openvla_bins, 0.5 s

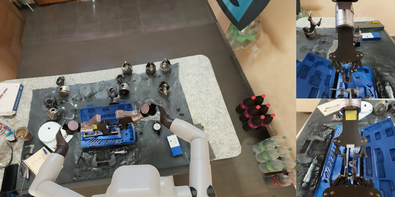R -195 176 1200, -79 42 44, -22 -87 44, 10. L -235 191 1211, 81 9 58, 22 87 -44, 18. Camera 1264, -2 -45 -89

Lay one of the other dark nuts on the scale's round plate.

128 128 128 128 128 128 2 142 126 128 128 128 128 68
